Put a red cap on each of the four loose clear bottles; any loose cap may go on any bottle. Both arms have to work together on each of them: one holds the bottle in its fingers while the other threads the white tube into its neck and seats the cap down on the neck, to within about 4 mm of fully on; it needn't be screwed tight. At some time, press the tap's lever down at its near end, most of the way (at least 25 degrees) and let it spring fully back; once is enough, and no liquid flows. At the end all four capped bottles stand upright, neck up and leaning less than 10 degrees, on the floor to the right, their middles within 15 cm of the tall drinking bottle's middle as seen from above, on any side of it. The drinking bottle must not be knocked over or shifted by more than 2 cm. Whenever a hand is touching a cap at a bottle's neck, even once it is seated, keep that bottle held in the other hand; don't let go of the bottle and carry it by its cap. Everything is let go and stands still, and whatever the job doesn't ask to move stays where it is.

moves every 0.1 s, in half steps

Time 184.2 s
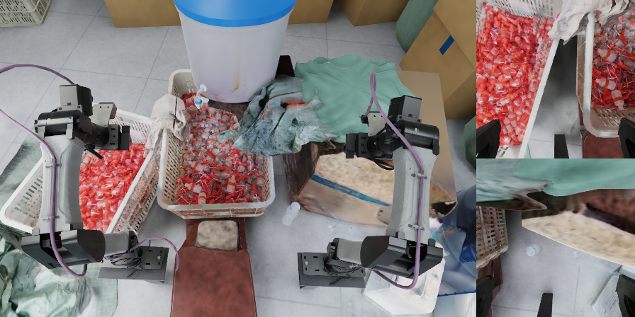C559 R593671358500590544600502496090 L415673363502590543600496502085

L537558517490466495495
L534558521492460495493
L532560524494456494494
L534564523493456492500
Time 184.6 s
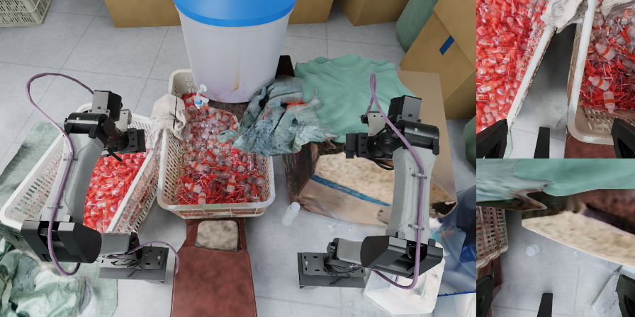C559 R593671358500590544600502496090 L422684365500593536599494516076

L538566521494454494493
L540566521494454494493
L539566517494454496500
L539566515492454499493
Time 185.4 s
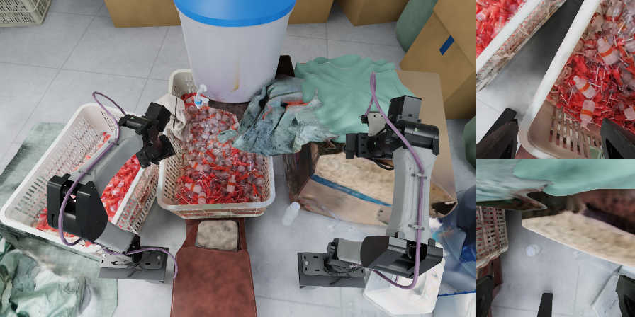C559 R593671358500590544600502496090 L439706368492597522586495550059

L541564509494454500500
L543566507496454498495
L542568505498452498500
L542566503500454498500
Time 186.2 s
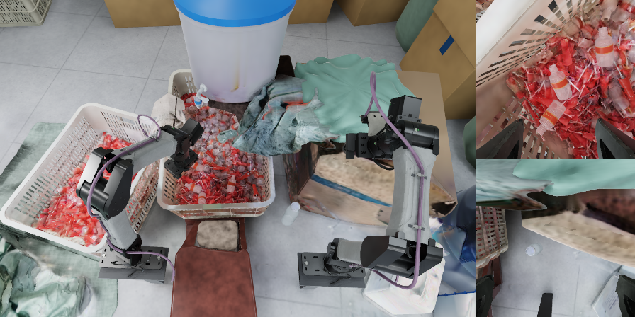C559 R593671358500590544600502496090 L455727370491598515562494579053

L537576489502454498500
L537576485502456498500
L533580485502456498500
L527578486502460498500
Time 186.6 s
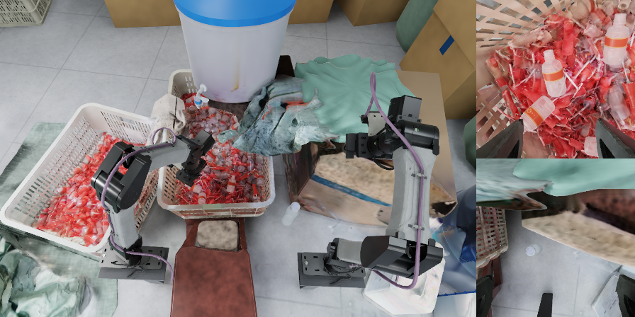C559 R593671358500590544600502496090 L462739368490599514546492588053

L519572487500464500500
L515562489500470500500
L509542491500478500500
L499536492500486502500
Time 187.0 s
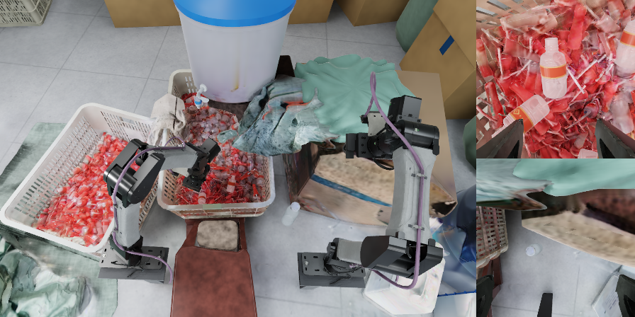C559 R593671358500590544600502496090 L465748368490598514534490593053

L493534492498490502500
L491536491496494504500
L489536489494494504500
L489530489494496506500
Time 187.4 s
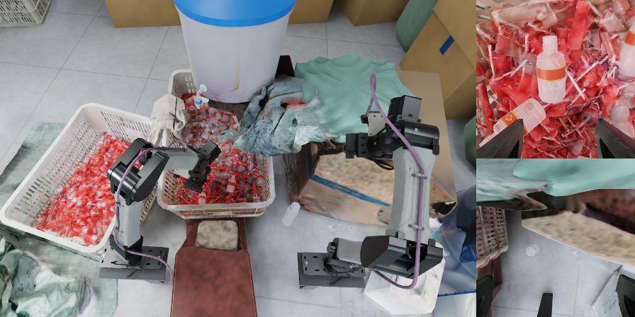C559 R593671358500590544600502496090 L466752368491598515532488594053

L487528489494496506500
L487528487494496506500
L485530487494496506500
L485524485494498506500
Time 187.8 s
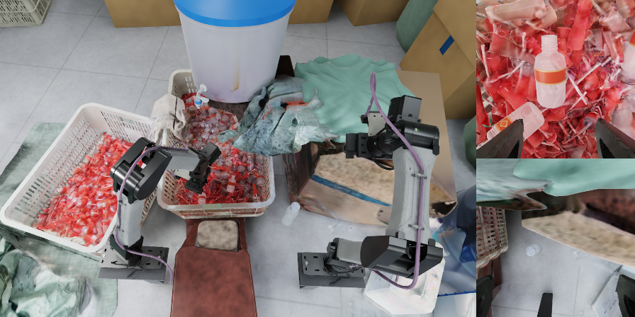C559 R593671358500590544600502496090 L466754368491598515531488594053

L485518485494498506500
L487512487494498506500
L487510487494498506500
L485510485492498507500
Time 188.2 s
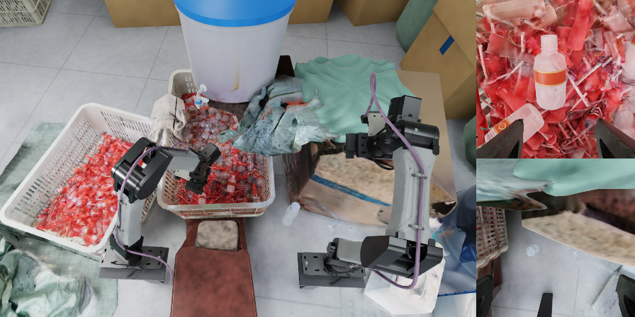C559 R593671358500590544600502496090 L466755368492598516531488594053

L485510485492498507500
L485510485492498507500
L489508487494498506500
L491504491496498504500
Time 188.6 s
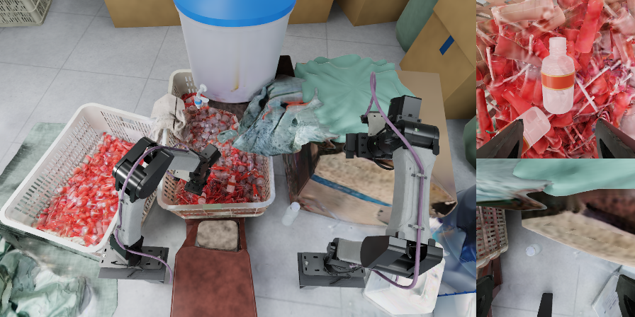C559 R593671358500590544600502496090 L465756367490599513530490595053

L494500494
L496500498
hold
hold
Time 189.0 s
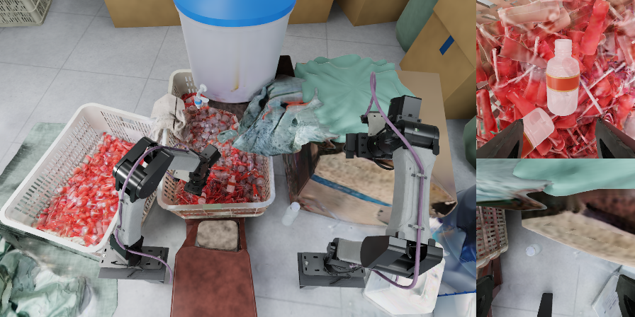C559 R593671358500590544600502496090 L464756366489599512530492595053

hold
L498504502496500502500
L500510504490498505500
L502512504490498505500
L507510510490498503500
L507506512490498501500
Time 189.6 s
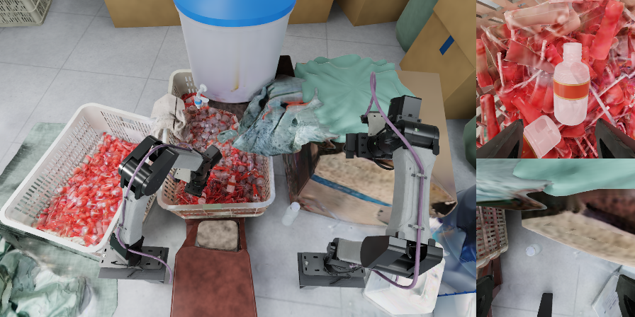C559 R593671358500590544600502496090 L464759366484599507530498595053

L507504512490498501500
L509508511488498499500
L509510507486498499500
L509508507488498499500
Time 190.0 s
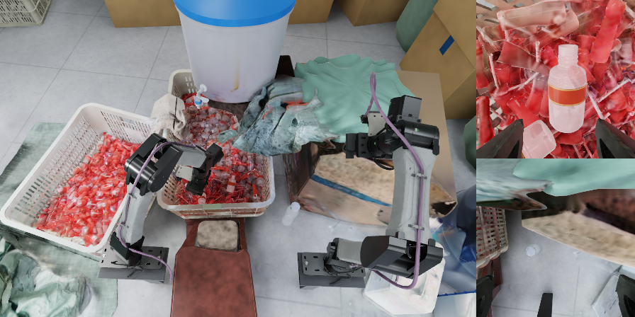C559 R593671358500590544600502496090 L464762367482598502529503596053

L508510505488498499500
L508510503490498497500
L508508505490498497500
L506510504492498497500
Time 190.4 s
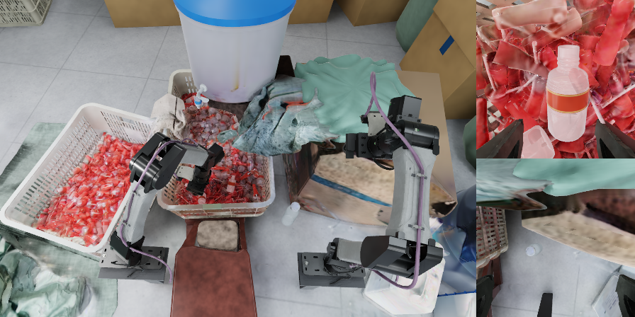C559 R593671358500590544600502496090 L464764367480598498528508596053

L506510504494498496500
L506510504496498494500
L506512504498500494500
L507514508500500494500
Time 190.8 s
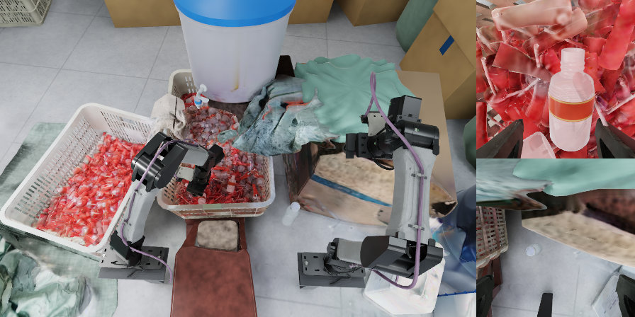C559 R593671358500590544600502496090 L463765367479598496528509596053

L509514507499500492500
L509518507499500492500
L507520508501500492500
L507518508502500494500
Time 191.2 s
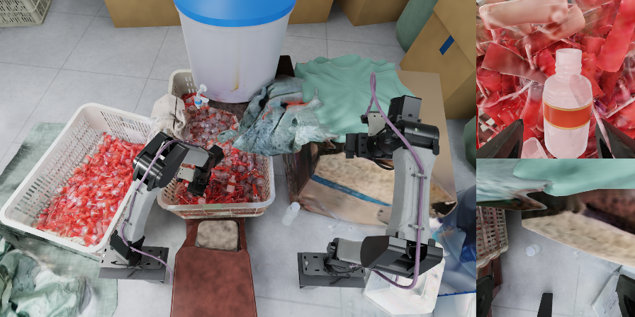C559 R593671358500590544600502496090 L463768367480598497527509596053

L506514506500500494500
L506508506500500494500
L506506506
L508504505500500494500
L508504505500500494500
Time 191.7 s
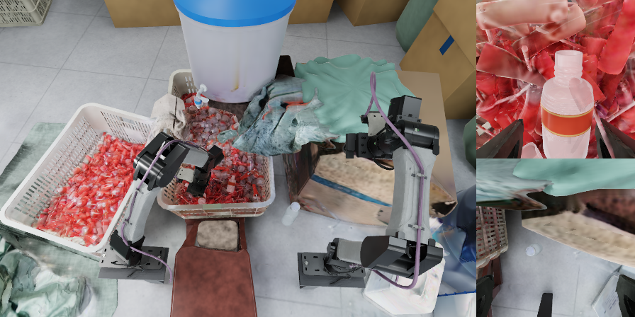C559 R593671358500590544600502496090 L463769367480598497527508596053

L508504503
L508502503
L508502503
L508500501
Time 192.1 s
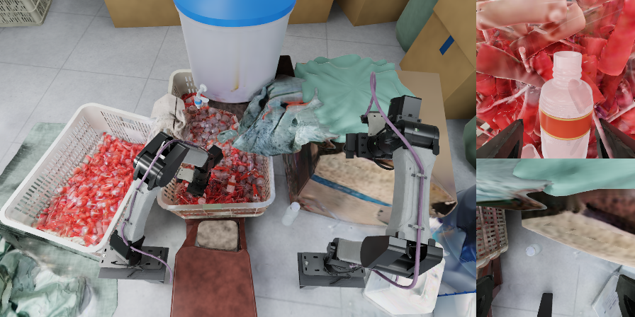C559 R593671358500590544600502496090 L463769367481598497527508596053

L506500504
L506500504
L504500504
L504500504
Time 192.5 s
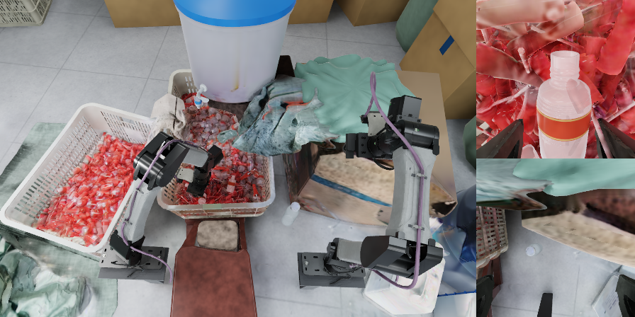C559 R593671358500590544600502496090 L464769368482598497527508596053

L504498504
L502498502
hold
hold
hold
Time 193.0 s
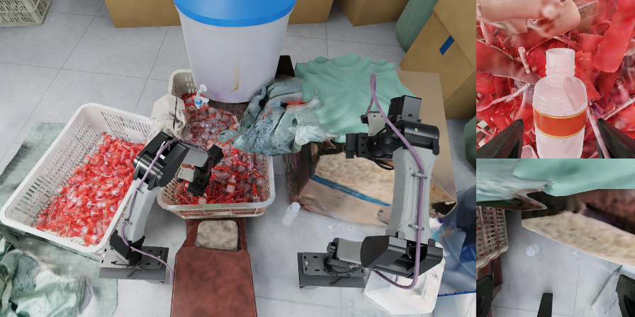C559 R593671358500590544600502496090 L464769368482598497527508596053

L500500498500500500460
L498502498500500500460
L498502498500500502466
L496502498500502502472
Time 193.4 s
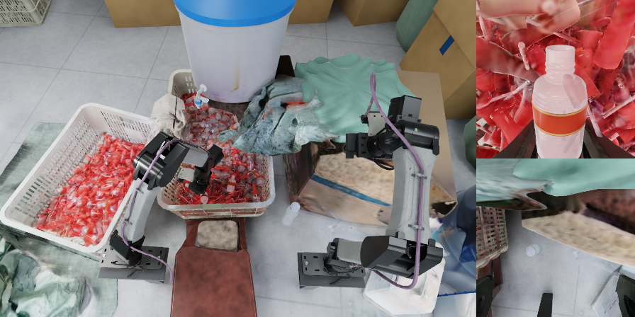C559 R593671358500590544600502496090 L464769368483599497527508596029

L496502498500502502472
L496502498500500502472
L496496498
L496490498
L500464500
L502440500500502502490
L510412499504512494490
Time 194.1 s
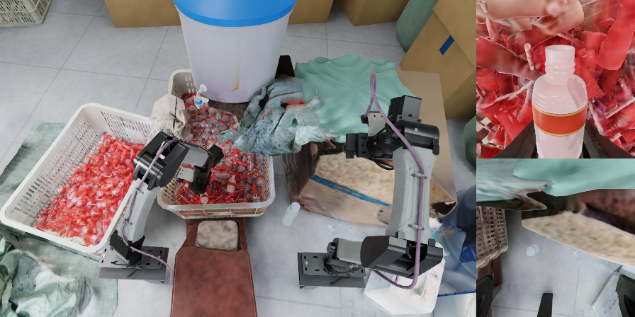C559 R593671358500590544600502496090 L464768368483598496528509596029

L520388500509520485490
L520398500509522485490
L517422487509530483490
L514448475509538483490
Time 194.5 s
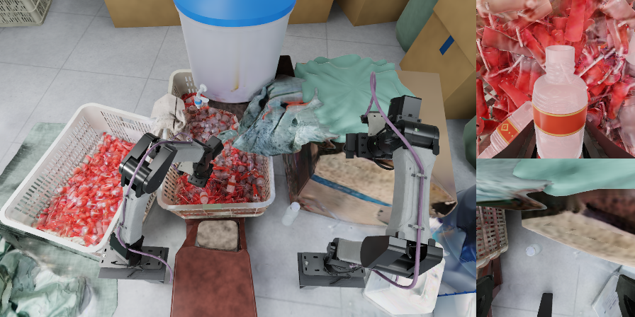C559 R593671358500590544600502496090 L468755369492600503537500593029

L516458469512544479490
L529454484520548474490
L538448497526548470490
L542450501530550470490
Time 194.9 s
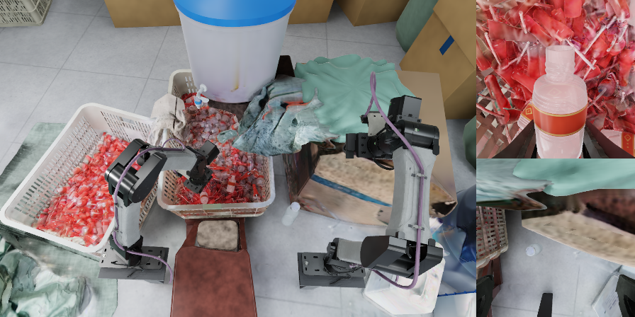C559 R593671358500590544600502496090 L470751363504600509555491583029

L542450501530550470490
L544450499532550469490
L546444502534550469490
L550442502538548469490
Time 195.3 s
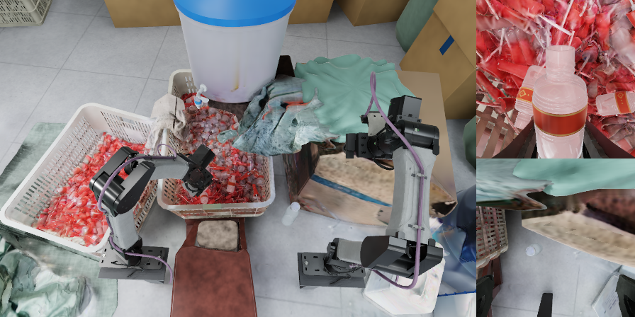C559 R593671358500590544600502496090 L474746360519597517570475567029

L556432504540548469490
L560428503540546467490
L568420503540546467490
L572416502540546467490
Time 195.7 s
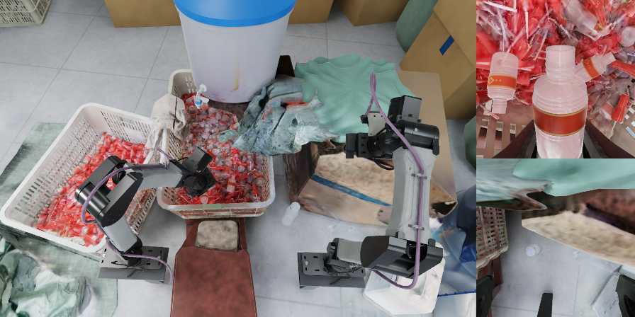C559 R593671358500590544600502496090 L481739359536590524577457546029

L576416494540546467490
L575416488538546467490
R486506501498496500500 L571420479538548469490
R472512502498494498500 L570424473538548471490
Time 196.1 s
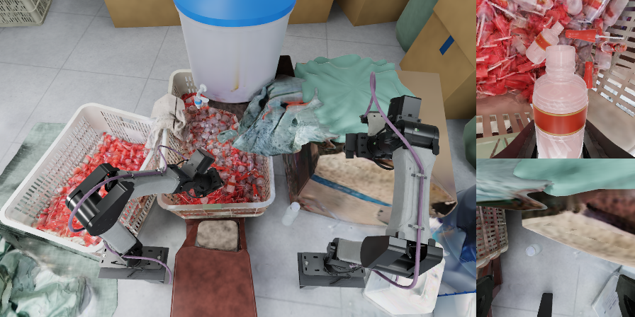C559 R592671358500590544600502497090 L490731355552581526579442522029

R448526502496490498500 L562432469538546473490
R432538501492488497500 L554438470534542475490
R432536499494490496500 L544444475532536477490
R436534499494492494500 L540446475532534477490
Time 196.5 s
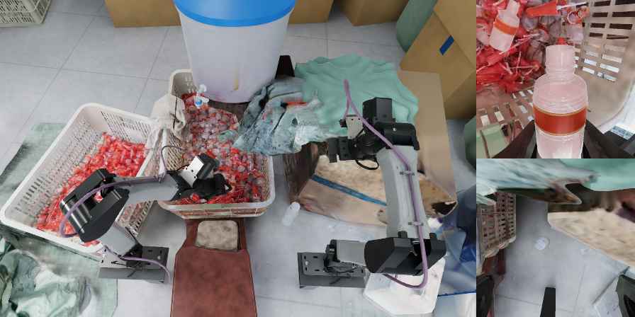C559 R581677358496592538600501508090 L497727349563574523576435501029

R438538497494494494500 L538448473532534477490
R436544497492496495500 L536450469532534477490
R458532499496500494500 L531452482527526480490
R460536499491502493500 L529452480528526478490
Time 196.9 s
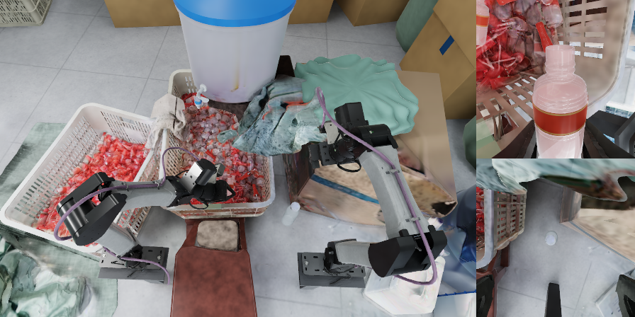C559 R570683357496594534599500514090 L500725344569570519572432486029

R456544497489502491500 L528454476528528478490
R441556492483498489500 L529456466530532478490
R459544493487500493500 L526454476527526480490
R465544491487502489492 L526454478528526478490
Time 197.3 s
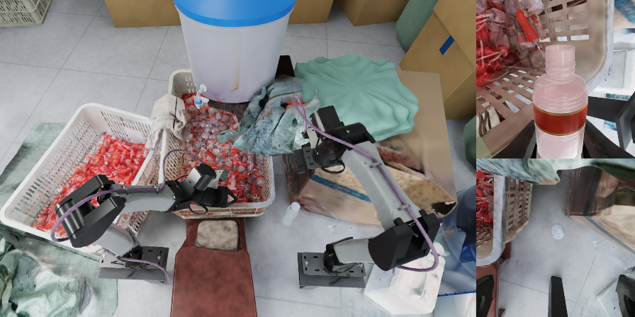C559 R561690356498596527598497517088 L501725339574566515567431472029

R461548489487502487492 L524456474530528476490
R447560484483498483500 L525458464530532476490
R463548487487500487500 L522458472526526478490
R465546485489498485483 L522454474528526476490
